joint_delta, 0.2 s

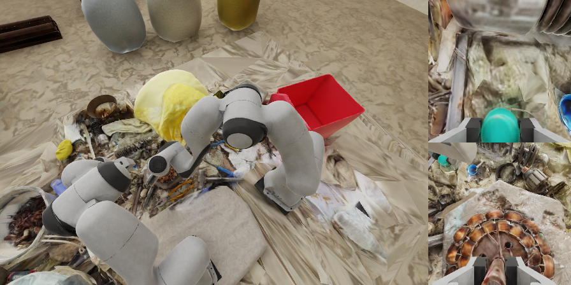R joints 31 41 15 -111 -61 157 119, 438 165 135, 33 4 -94, 36 -93 9, 15. L joints 9 55 -1 -108 -6 171 57, 609 377 18, 15 -1 -99, 4 -100 2, 30. Camera 35 117 1051, 35 -27 -90, -61 -79 0

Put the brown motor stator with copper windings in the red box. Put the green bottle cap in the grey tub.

R481453525474534481471485 L506446500470500476504470
